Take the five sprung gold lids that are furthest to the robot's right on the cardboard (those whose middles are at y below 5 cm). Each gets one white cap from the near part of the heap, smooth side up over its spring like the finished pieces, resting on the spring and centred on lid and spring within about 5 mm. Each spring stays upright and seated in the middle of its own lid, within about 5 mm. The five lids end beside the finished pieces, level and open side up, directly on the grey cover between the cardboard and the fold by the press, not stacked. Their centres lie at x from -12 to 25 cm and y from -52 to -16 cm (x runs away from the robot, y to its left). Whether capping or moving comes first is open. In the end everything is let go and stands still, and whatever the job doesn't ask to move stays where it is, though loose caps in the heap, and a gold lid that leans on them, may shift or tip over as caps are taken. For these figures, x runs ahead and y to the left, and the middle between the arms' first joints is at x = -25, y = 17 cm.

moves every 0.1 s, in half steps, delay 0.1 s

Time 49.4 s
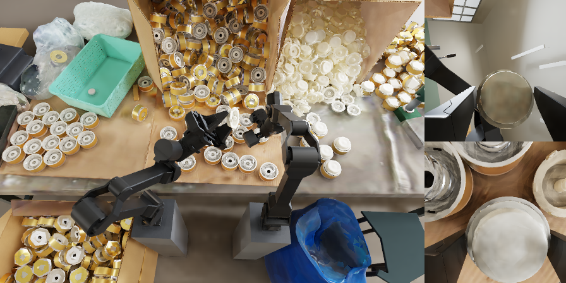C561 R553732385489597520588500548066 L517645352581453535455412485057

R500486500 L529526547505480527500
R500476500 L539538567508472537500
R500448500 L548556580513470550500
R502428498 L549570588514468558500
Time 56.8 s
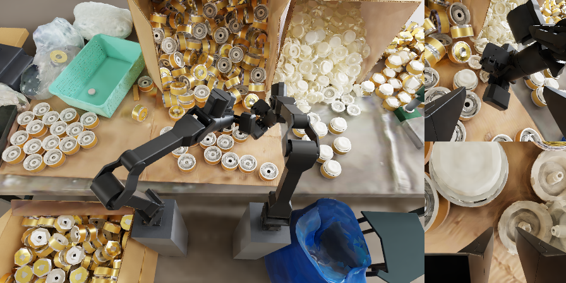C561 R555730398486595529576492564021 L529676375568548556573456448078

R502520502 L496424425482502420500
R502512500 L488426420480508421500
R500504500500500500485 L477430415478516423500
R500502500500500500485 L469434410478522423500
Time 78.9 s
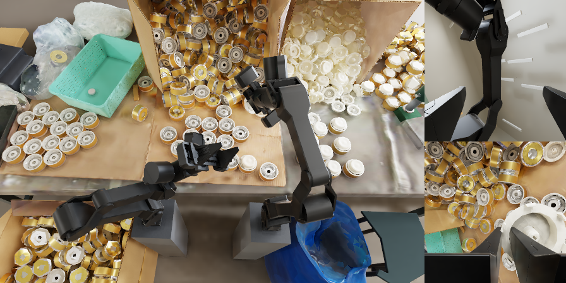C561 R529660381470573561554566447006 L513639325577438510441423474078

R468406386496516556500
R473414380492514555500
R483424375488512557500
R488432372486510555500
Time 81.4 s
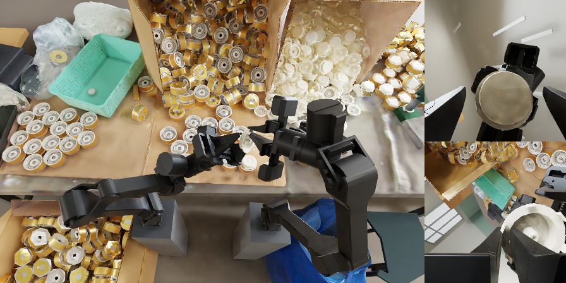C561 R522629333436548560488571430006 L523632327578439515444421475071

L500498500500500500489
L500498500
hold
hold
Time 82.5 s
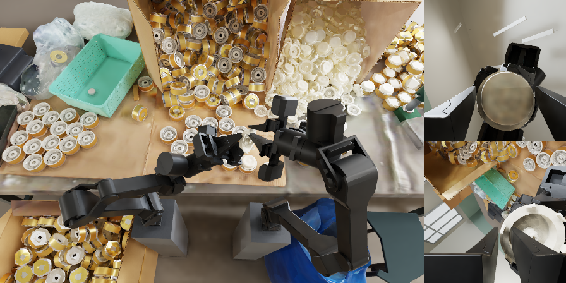C561 R522629333436548560488571430018 L523632327578440515444421475057

hold
L485508510
L472518519
R507498507500506500500 L471518525500496502500
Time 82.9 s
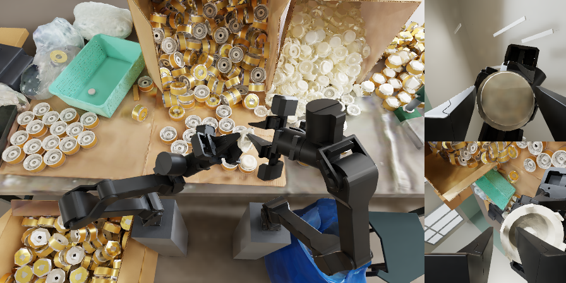C561 R522629333437548561487571430022 L521633329578440515444421475057

R517498514500512500500 L475512524502494502500
R548500535500536500500 L476504536502488500500
R577502553500556498500 L477502546500482500500
R588514560501554488500 L477500548500480500500
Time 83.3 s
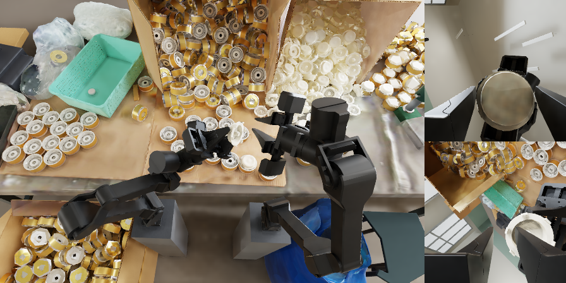C561 R529629338448548570476571434022 L516635335577440519446421471057

R586526558502542478500 L477502546500478500500
R553546550502508460500 L480500532500484500500
R522558543502480448500 L488502521500490500500
R504570541500462442500 L493502511
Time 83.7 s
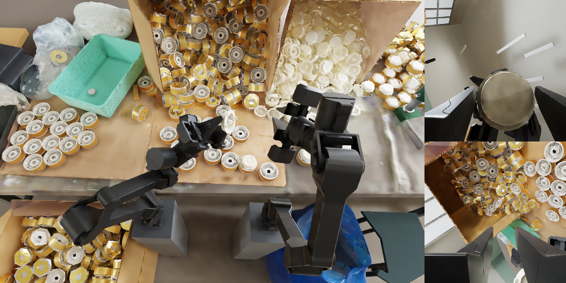C561 R542636349472554579478577440022 L512635343574440528449421465057

R500578538498456439500 L498502504
R498586538496450439500
R496590536496448441500
R495592532496446443500
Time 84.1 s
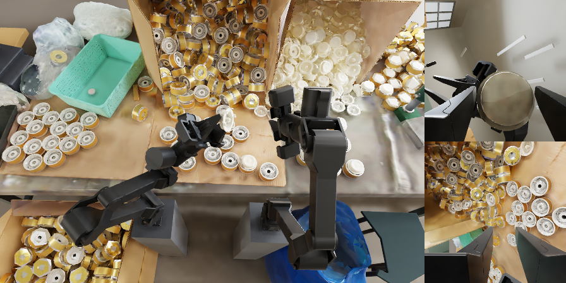C561 R542652357472567569530574440022 L511634344574439529450421464057

R493594525494442445500
R494598519494440447540
R495600513493438449540
R495600506495436451540
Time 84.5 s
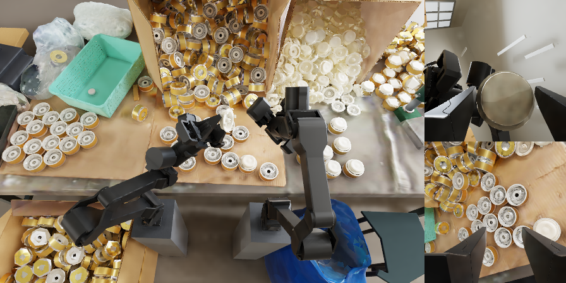C561 R541672362474580555575552460046 L511635344574439529450421464057

R494600499495432453526
R495600491493430455512
R496600485493428457500
R498598480492428461500
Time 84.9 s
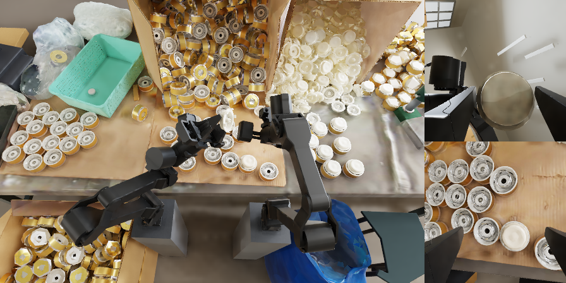C561 R539692360477589539597524502083 L511635344574439529450421464057

R497598474490426463500
R499584472489432469500
R501574470491438475500
R502550478494458483500
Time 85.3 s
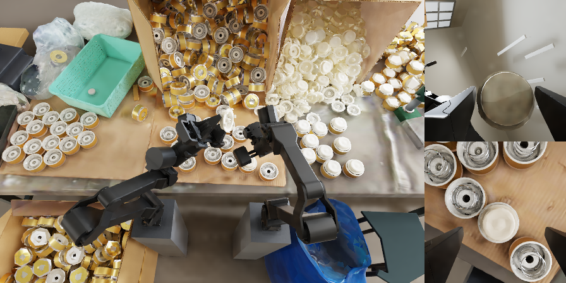C561 R539710355483596523587504549083 L511635344574440529450421464057

R500534484495470489500
R501516492498486496500
R501510494498494498500
hold
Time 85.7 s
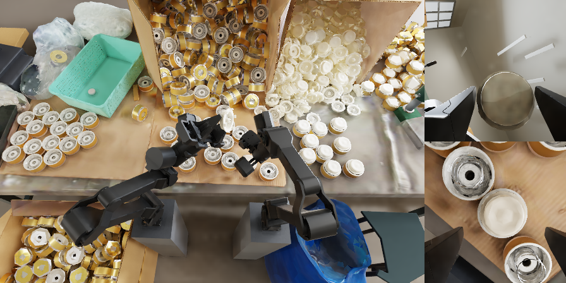C561 R539716352485597517577500564083 L511635344574440529450421464057

hold
hold
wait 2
R498508502 L500500500
R498518504
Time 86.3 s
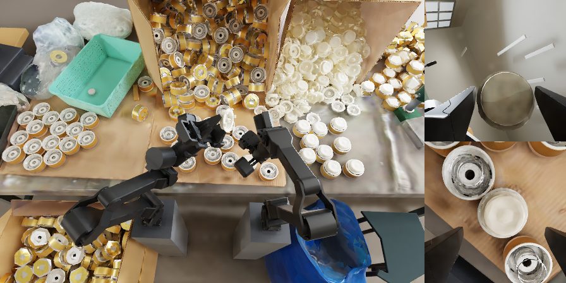C561 R539717351485597517577500564083 L511635344574440529450421464057

R495536508
R493550509
R491558509
R493556511
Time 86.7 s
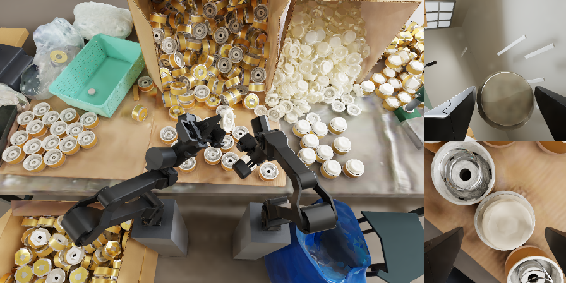C561 R538725353485597517577500564083 L511635344574440529450421464057

R495542508
R497526506
R498512502500500500479
R500504502500500500479
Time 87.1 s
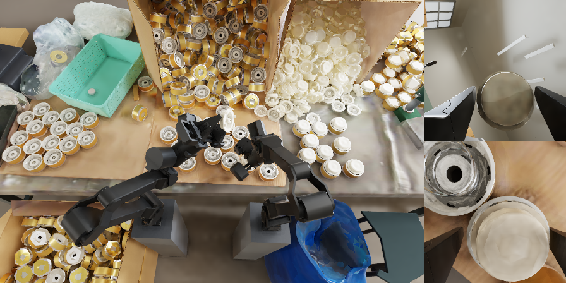C561 R537732354485597517577500564077 L511635344574440529450421464057

R500500500500500500492
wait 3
R500500500500500500506
hold
R500486500
R500476500
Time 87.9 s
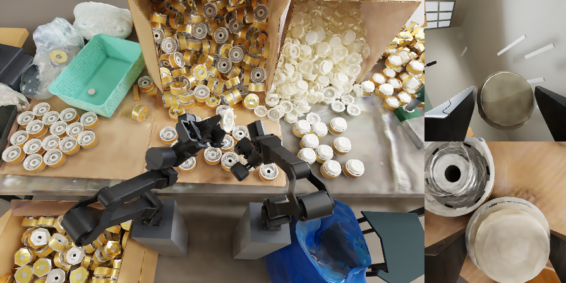C561 R537732354485597517577500564067 L511635344574440529450421464057

R502446502 L509506509501496506500
R504426500 L519512514501492512500
R524428501502508500500 L543534529507484529500
R544442501500518500500 L560550539511478543500
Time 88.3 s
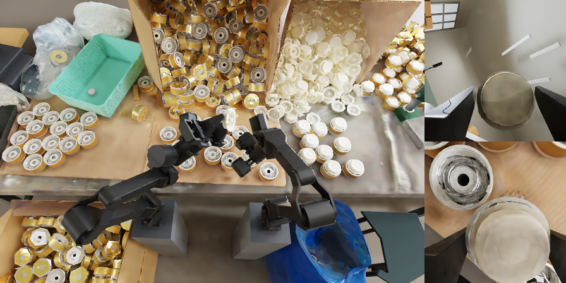C561 R538722354486598517577500563067 L514637346577444531456419462057

R576466504500532500500 L576570544520478558500
R600484503500540500500 L582584543523478565500
R623496501502548500500 L577594536527484569500
R633498502502552500500 L572600526529492571500
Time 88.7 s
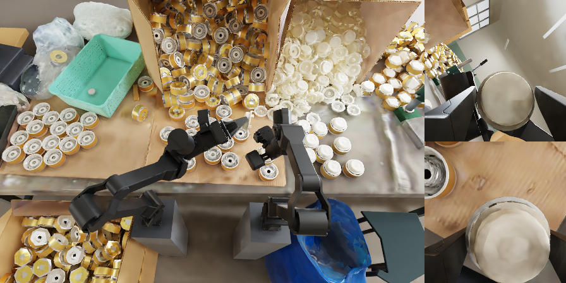C561 R555716355490597520590500543067 L529652354589474537497416446057

R637498503500556500500 L563606517531498572500
R636498505500554500500 L555608508533506570500
R634496504502554500500 L544610499535514570500
R634496504502554500500 L537612492535520570500
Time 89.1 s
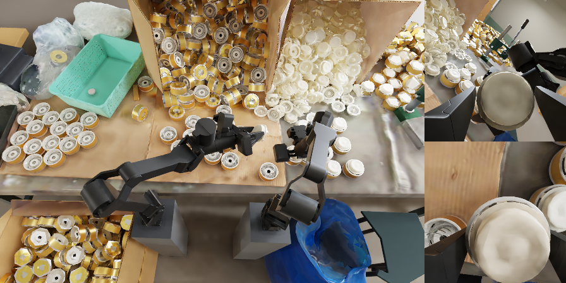C561 R582716356498597522600500507067 L541674356593512534534438429057

R634496504502554500500 L528610483535526570500
R637498503500556500500 L520608478533532568500
R637498501500556500500 L507604471531540564500
R637496503502554500500 L500604464529546564500
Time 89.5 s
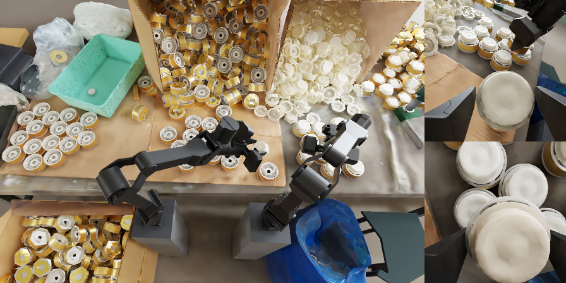C561 R609715357507597522595500468067 L545696352584549521537475411057

R637494503502554500500 L494582465522544553500
R634494504502556500500 L489564469518538540500
R633496502502556500500 L490542481511526525500
R633496502502554500500 L494526485506518517500
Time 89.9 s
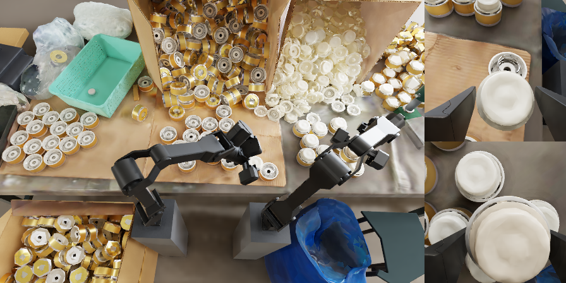C561 R636715358514597518576501435067 L543711345568573507514497401057

R615498500502546500500 L496512496503508508500
R595502500500538500500 L496504498
R560526502500526500500 L498504500
R538550502500516500500
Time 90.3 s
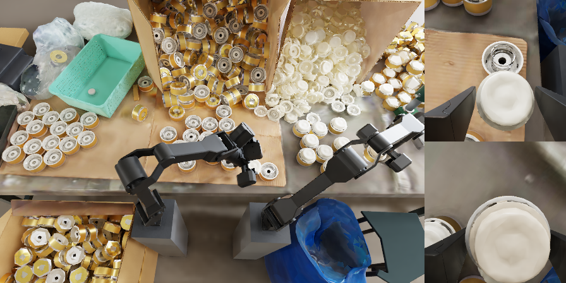C561 R658717358519597513553501415067 L542714344565576505508500400057

R518562500500506500500
R508560501
R502540502
R502522502
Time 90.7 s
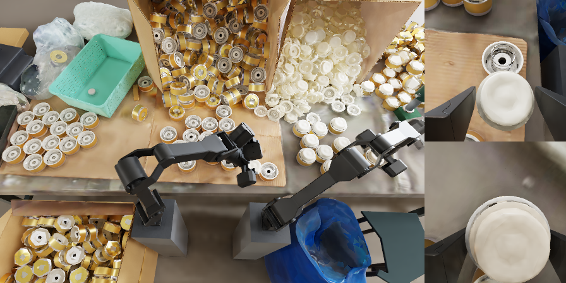C561 R661728358520597511548501412067 L542714344565576505508500400057

R500506500
hold
hold
hold
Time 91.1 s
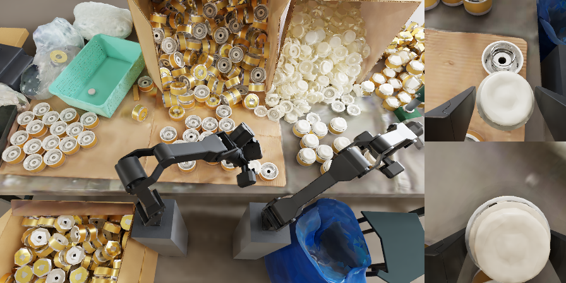C561 R661730358519597511548501412067 L542714344565576505508500400057

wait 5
R500504500 L510502499
R500510500 L520504500
R500518500 L542508501498502500500
R500524500 L560510504
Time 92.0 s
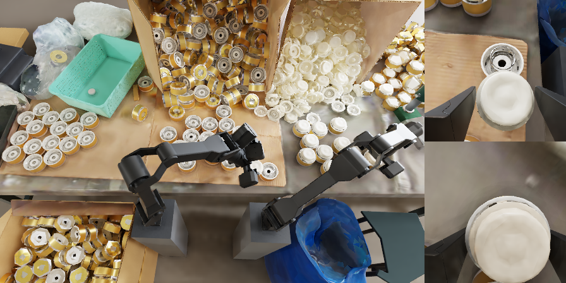C561 R661731358520597512548501413067 L545715344564576505508500400057

R500518500 L566512505
R500508500 L562512505498502500500
R498504500500500502514 L544510503
R500502500500500500513 L526510501
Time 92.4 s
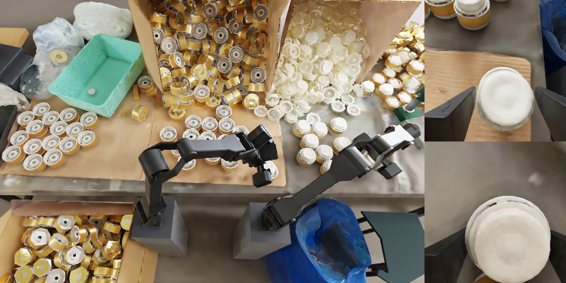C561 R661733358520597512548501413069 L557717345564576503506499400057

R500504498500502500508 L512516501
R498504498 L504524500
R498486500 L500526500
R500472500 L500524500
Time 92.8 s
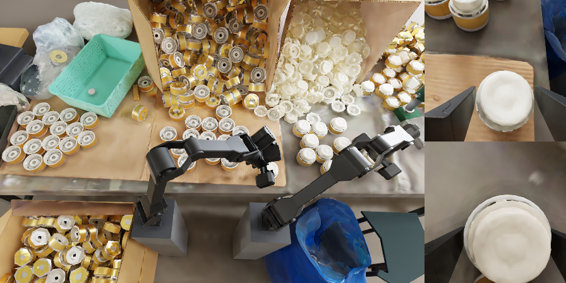C561 R661733358520597512548501412078 L559721345565576502506498400057

R498440502 L500516502
R496418500 L500510500
R479424510500494500500 L500504500500500500514
R461440522500490500500 L500502500500500500512
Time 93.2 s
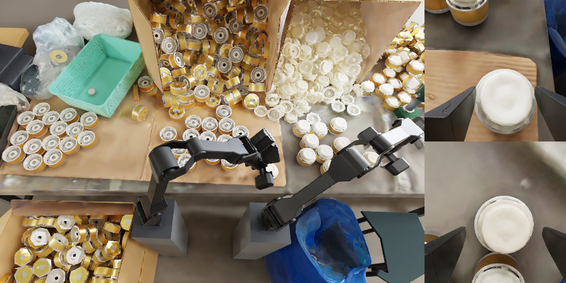C561 R660721358520597512549501413078 L559724345565576502506498400060

R425456538500482500500 L500500500500500500507
R400460548500478500500
R378468547500474502500 L500492500
R371468540500472500500 L496484500
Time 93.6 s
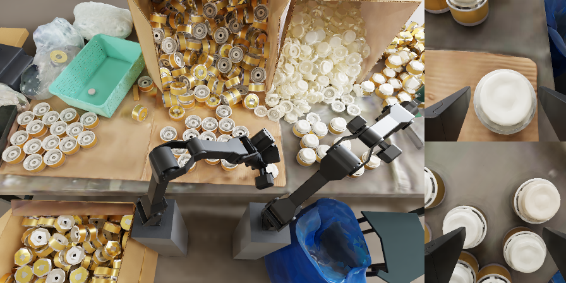C561 R644712366518597514560500420078 L559724345565576502506498400068

R366474528500470500500 L490464499
R365478518500470500500 L486450499
R369486506500470500500 L463432488
R370488496500470500500 L440424477
